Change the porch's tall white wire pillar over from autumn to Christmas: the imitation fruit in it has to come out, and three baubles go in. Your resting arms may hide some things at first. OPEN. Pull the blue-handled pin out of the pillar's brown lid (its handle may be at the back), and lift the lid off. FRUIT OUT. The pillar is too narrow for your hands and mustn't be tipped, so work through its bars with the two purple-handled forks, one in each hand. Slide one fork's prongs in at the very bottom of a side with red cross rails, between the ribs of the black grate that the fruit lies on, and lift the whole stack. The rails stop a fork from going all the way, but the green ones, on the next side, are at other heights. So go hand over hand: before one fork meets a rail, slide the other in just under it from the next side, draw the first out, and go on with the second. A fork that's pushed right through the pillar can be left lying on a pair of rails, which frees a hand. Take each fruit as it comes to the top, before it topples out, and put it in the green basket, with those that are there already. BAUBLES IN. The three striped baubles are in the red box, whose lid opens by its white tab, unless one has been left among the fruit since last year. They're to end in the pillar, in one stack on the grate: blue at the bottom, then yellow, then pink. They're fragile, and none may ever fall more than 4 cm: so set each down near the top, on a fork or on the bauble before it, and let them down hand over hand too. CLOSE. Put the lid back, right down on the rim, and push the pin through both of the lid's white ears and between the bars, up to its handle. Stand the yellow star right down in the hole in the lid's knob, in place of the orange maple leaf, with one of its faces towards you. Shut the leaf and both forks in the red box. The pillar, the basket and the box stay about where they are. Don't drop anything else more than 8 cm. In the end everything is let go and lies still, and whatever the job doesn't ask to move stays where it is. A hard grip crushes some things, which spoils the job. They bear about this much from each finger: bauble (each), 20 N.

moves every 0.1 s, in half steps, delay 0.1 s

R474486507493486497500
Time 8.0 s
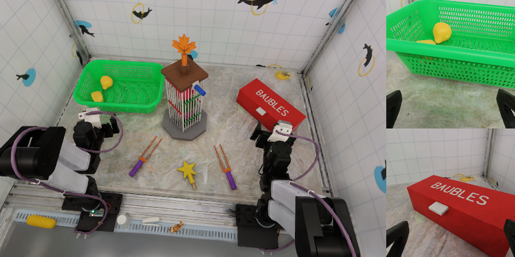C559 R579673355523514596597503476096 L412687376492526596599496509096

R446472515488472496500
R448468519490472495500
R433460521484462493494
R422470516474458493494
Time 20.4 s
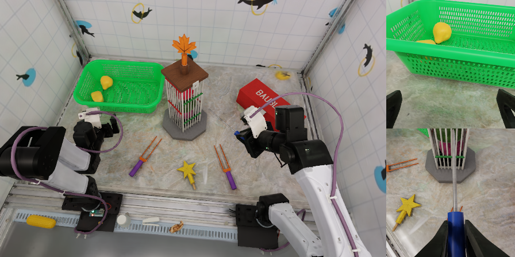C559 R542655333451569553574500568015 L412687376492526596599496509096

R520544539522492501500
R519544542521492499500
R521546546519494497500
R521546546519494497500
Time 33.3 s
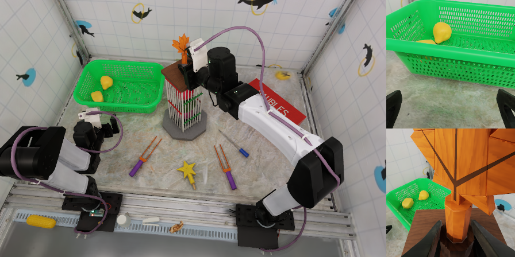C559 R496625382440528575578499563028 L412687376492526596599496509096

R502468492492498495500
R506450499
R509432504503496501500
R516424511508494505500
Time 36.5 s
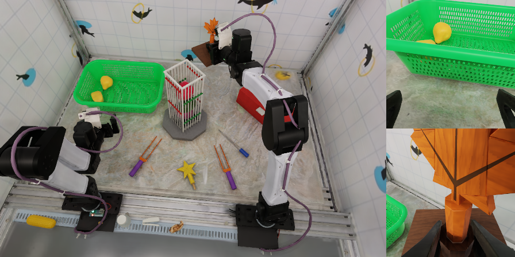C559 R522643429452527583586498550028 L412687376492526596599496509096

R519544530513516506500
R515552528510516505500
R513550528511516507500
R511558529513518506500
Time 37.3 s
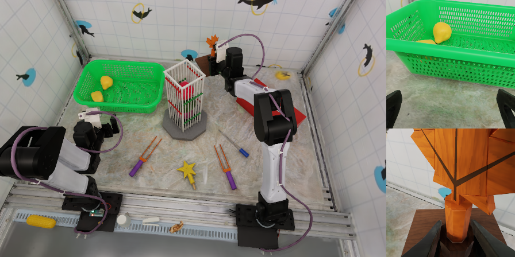C559 R526665437464528589592498538028 L412687376492526596599496509096

R497548514510512505500
R496552512508514505500
R497552514509516504500
R499540513510514505500
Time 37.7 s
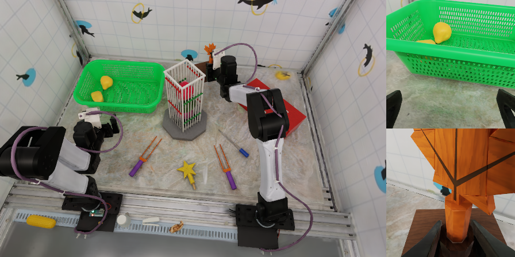C559 R525677439468530590594499534028 L412687376492526596599496509096

R493544511510512505500
R493536511510510505500
R494514513513510506500
R495508510515506505500
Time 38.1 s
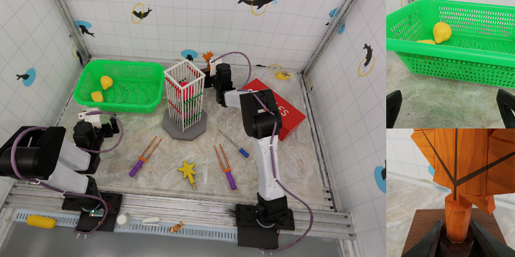C559 R524688439472533590595498530028 L412687376492526596599496509096

R495498510516504507500
R495494510518504505500
R495494510516504507500
R495494508515504505500
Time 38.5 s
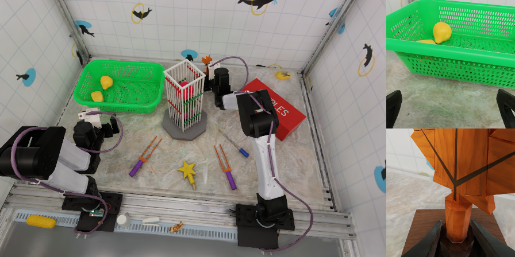C559 R523693440473533590596498529028 L412687376492526596599496509096

R494494506513502506500
R496500505510502505500
R495504503508502505500
R497510502507502503500
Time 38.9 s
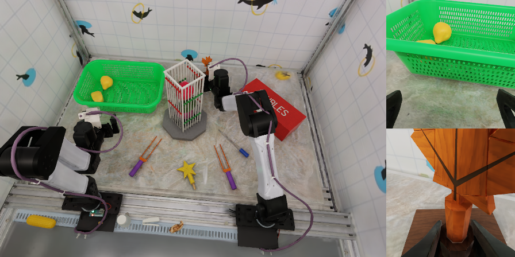C559 R523694440473531591596498529028 L412687376492526596599496509096

R497512502
R498512501
R497510499
R497510499
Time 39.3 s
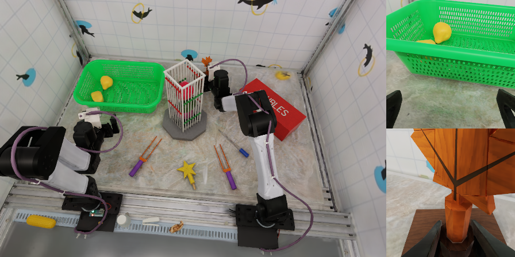C559 R523694440473529592596498529028 L412687376492526596599496509096

R497510499
R497510499
R497510499
R499508498
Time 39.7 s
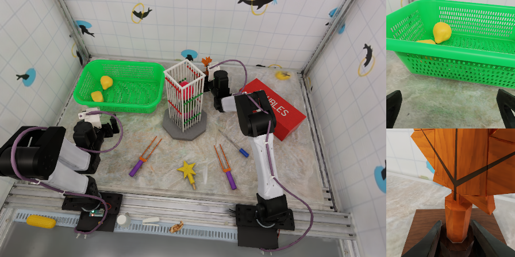C559 R523694441473528592596498529028 L412687376492526596599496509096

R501508497
R501508497
R501508497
R501508497
R501508497
R501508497
R501508497
R501508497
R501508497
R501508497497500499523 L520504483489510502500
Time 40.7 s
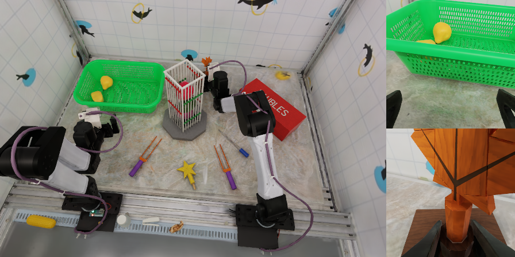C559 R523694441473527593596498528028 L412687376492526596599496509096

R501508497497500499523 L541508467477520505500
R501504497497500499514 L560510448469526507484
R502494499 L576530436458534512484
R500490500 L556554446455526512491
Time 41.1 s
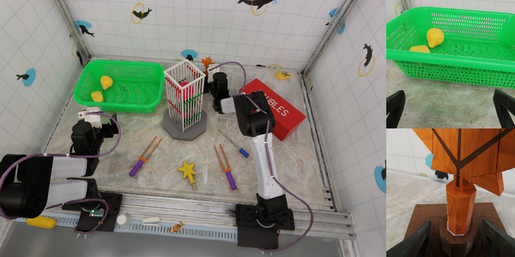C559 R522697440473528592596499528049 L417682372499527596600497502085

R500490500 L548560441452522514466
R500490500 L551552435452520514466
R500492500 L555530437462520512483
R503480486503500501500 L544526430462514514493
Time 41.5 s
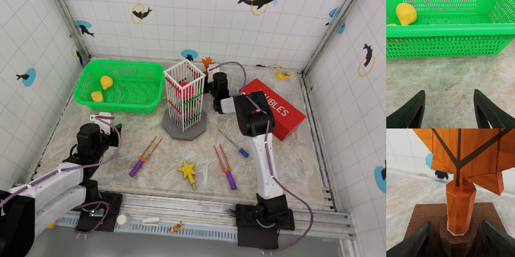C559 R523697440473528592596499528049 L428687364512543589599500487048

R507470474 L529538418458506517493
R509456466508500502500 L523538412457502518500
R512452462508500502500 L511532408458500517500
R512446462509500504500 L498526407460496518500
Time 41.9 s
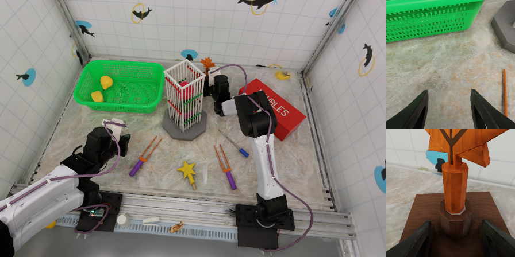C559 R524698435474531591596499528049 L438689354519557579597503474041

R511440465511500503500 L491522407462494519500
R510438468511500503500 L496510408467502516500
R509434469511500503500 L501500412472506513500
R507432474511500503500 L499492423479506508500
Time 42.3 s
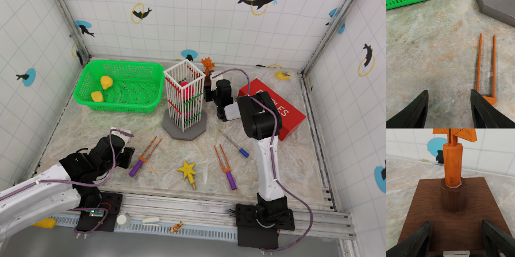C559 R526699428474534590596499528049 L443691342521570569594504467041

R505430478512500504500 L502486423483510506500
R506430480512502504500 L500484422484514505500
R504434481512502504500 L499484427486516504500
R506434475511502503500 L487490456492504505500
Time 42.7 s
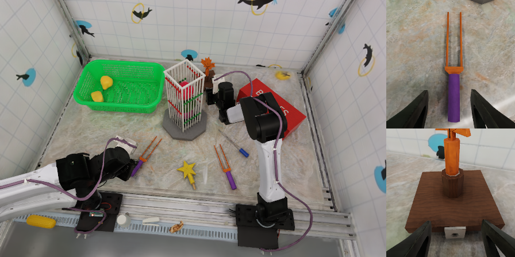C559 R528698422474537589596500528049 L449689327532576556587499451041

R508434471509502504500 L475496483495494508500
R509434466509502504500 L473496498500490507500
R509434466508502502500 L478492502501492506500
R508440464507502503500 L483490503503494505500
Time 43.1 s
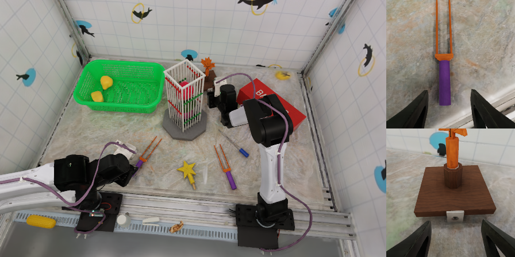C559 R529695415475539589596500527049 L449689323533579552586498449041

R510444463506502501500 L486490504503494505500
R511450460504502502500 L488492503504496502500
R512454459501502502500 L489496502
R513460457498502501500 L494498501
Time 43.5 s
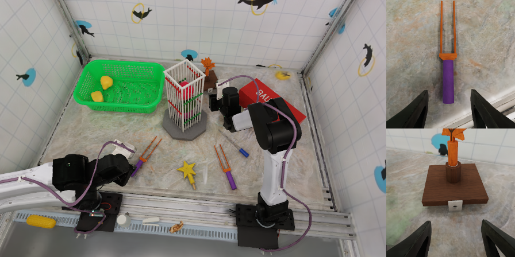C559 R531692408475540588596500527050 L447688323531578554587500451041

R513462454497504499500
R518468442494504499500
R521472428490504499500
R524476419487504499500
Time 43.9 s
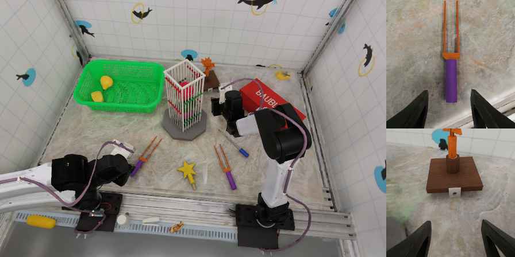C559 R533690399476544587597501526050 L446688323530578555588501452041

R525476416486506497500
R522480415486506497500
R517486440489504497500
R518486439489504497500
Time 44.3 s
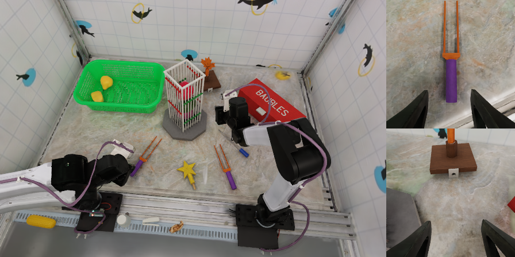C559 R536687386478550584597501525050 L446688323530578555588501452041

R520482433489504497500
R521476416491504496500
R515476441494504499500
R514478439494504499494
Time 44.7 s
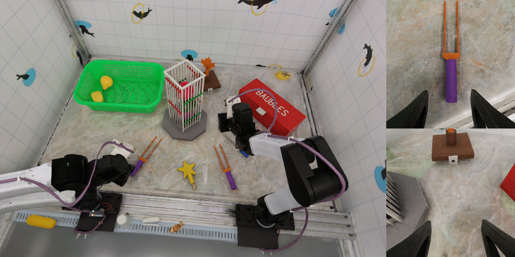C559 R538684375479554581597502524050 L446688323530578555588501452041

R517482433492504498494
R517480418492502498500
R519478413491504496500
R519490410485504495500
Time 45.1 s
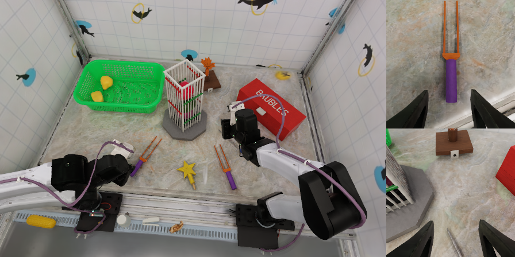C559 R539681366479556580597502524044 L446688323530578555588501452041

R522504404480506494500
R524512429482506495500
R524518426481508493500
R523520420479508492500
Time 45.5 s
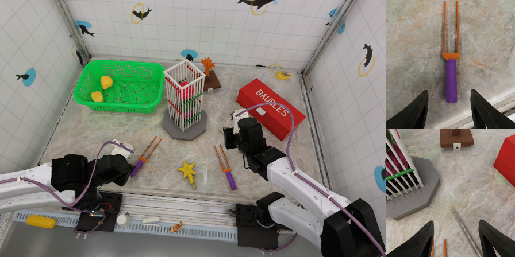C559 R540677352479559578597503524044 L446688323530578555588501452041

R520514405479508492500
R522510430484508493500
R529522430480512491500
R532532423478516488500
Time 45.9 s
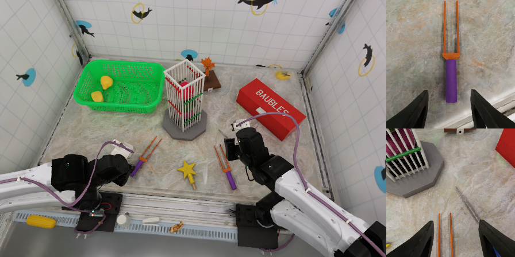C559 R540677341480565574597503523044 L446688323530578555588501452041

R530534408474516485500
R531522426481516488500
R536528430481516488500
R531528433484514489500
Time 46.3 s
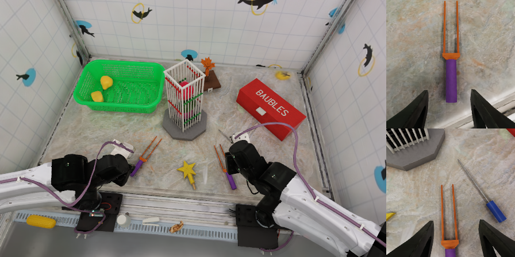C559 R540681328484573567597502522044 L446688323530578555588501452041

R523528431485510491500
R524522447487510491500
R529518456491508494500
R528512461496504493500
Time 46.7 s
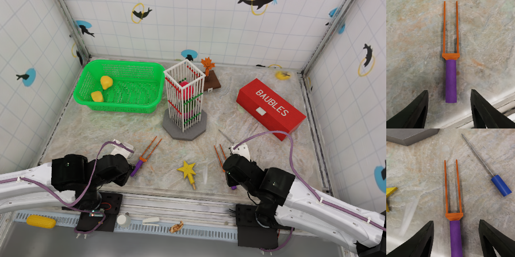C559 R540685319485578560597501523044 L447688323530578555588500452041

R524510463497500495500
R523510469497500492500
R526510477497502492500
R526510481499502491500
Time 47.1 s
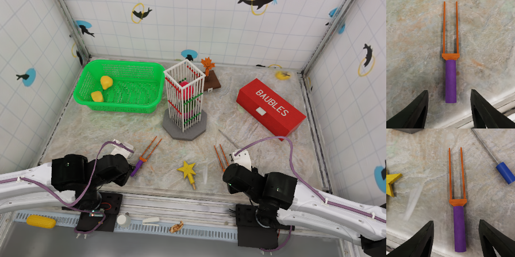C559 R540686313482580558596503526044 L447688324530578555588500452041

R525508484500502493500
R523506483500500493500
R523506483500500493500
R524504490502502492500
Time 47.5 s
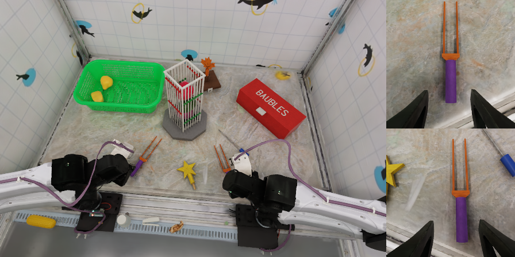C559 R540687310480581556596504529044 L447688324530578555588500452041

R524504497502504492500
R525502503503506493500
R524500504503506493500
R524500504505504492500
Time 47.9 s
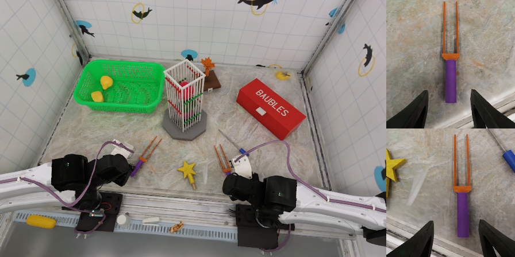C559 R540688308480581555595504530044 L447688324530578555588500452041

R523500502504504491500
R519500504503504493500
R513500501
R506500501
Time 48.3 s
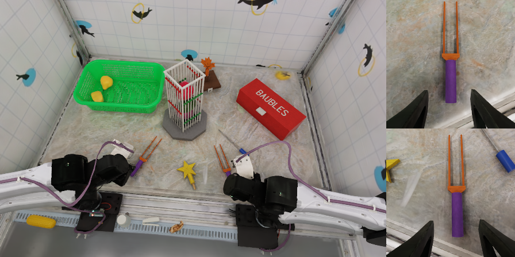C559 R542688309482581556596501528044 L447688324530578555588500452041

hold
hold
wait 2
L522514509502504492500
L544528522505506485500
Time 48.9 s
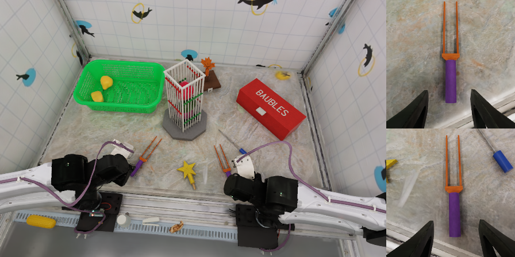C559 R542687309483581557596500528044 L447687324531578555587500452041

L542550526504506488500
L525568525502502496500
L515552517
L511542514502502499500
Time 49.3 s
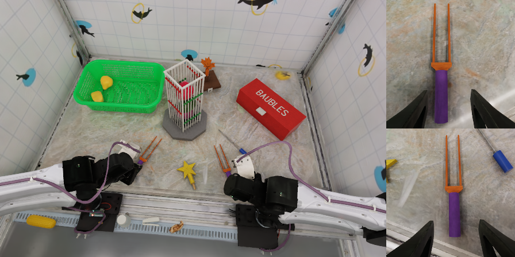C559 R542688309483581557596500528044 L452693326534576555587497450041

L506538513
L497540511
L489538505500500504500
L486534504499498506500
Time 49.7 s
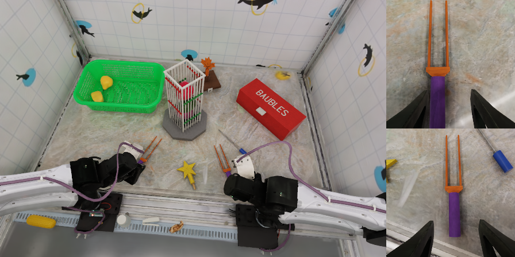C559 R542688309483581557596500528044 L454698328535576555587496450041

L482534502498498508500
L478538499496498509500
L476538499496498509500
L476538499496498509500
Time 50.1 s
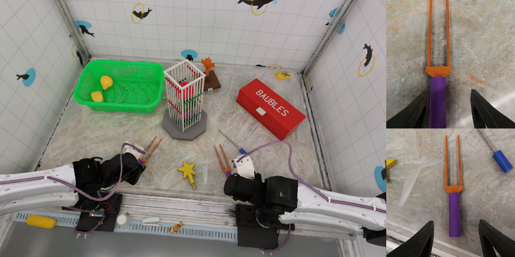C559 R542688309483581557596500528044 L453700328534577555587497450041

L476534499498498508500
L480528498498498508500
L483524499499498506500
L483522499499498506500
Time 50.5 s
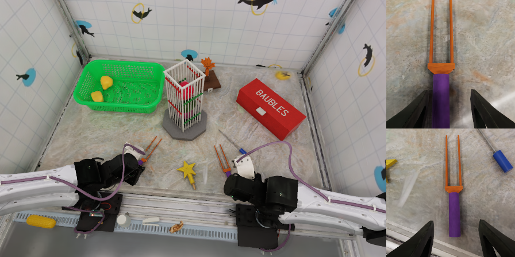C559 R542688309483581557596500528044 L452702328532578554587499451041

L483520499
L483520499499498506500
L484516501
L491510501
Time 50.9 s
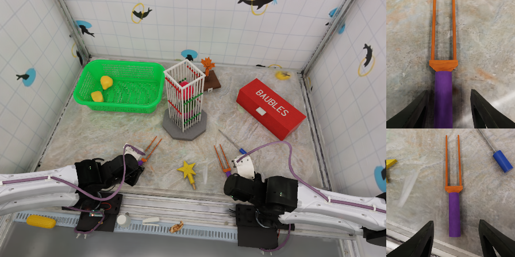C559 R542688309483581557596500528044 L451704328531578554587499451041

L496504500
hold
hold
hold
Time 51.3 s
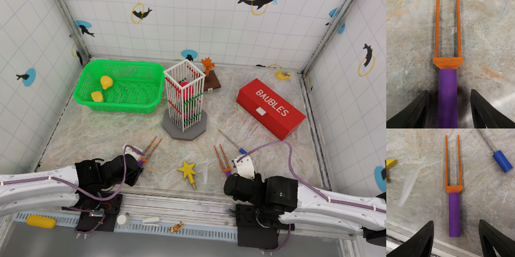C559 R542688309483581557596500528044 L450704328530579554587500452041

R483516511503494505500 L499500498500500500460
R463532521505488511500 L499500498500500500460
R464546525505488511500 L500500500500500500483
R459542526504490514500 L499502498498500501484
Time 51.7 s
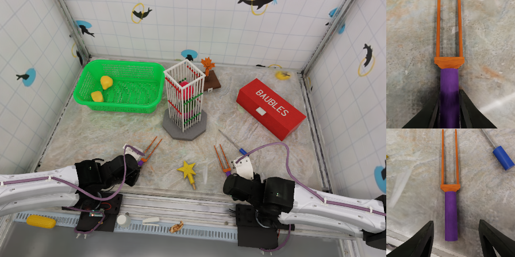C559 R543693310486581557596498527044 L450704328530579554587501451017

R460530523505490516500 L499502498498500501484
R462524522504492514500 L500500500500500500484
R473526517501494509500
R484528512499496506500
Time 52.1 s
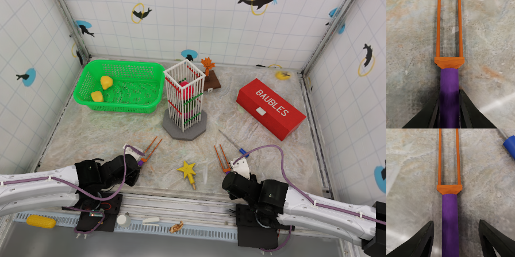C559 R543701313486581557596498527044 L450704328530579554587501451017

R484516508499496506500 L494482494499504506490
R478502507501494509500 L489462490496510509490
R471492506504494510500 L489438502503518505490
R474490507504494510500 L496416519511524495490
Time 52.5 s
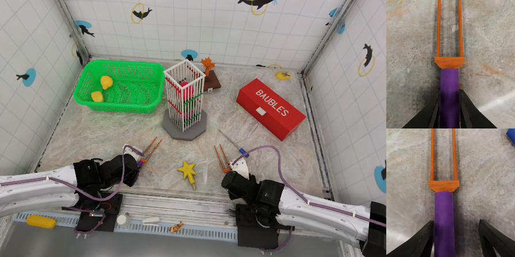C559 R544705313488582556596496527044 L450703328530579553586501450017

R477492505504494510500 L496432519511522495490
R478490507504496510500 L493448526517530497490
R480492506503496508500 L494454532521540496490
R485494502501496506500 L498462527518534496490
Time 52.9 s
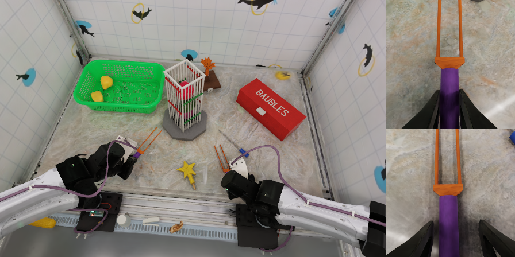C559 R543704314486582556596498527044 L449694332537574557584500445017

R491496501 L510476524526542493490
R496498500 L527490521532550491490
L522492524529538489490
L528486525533532489490
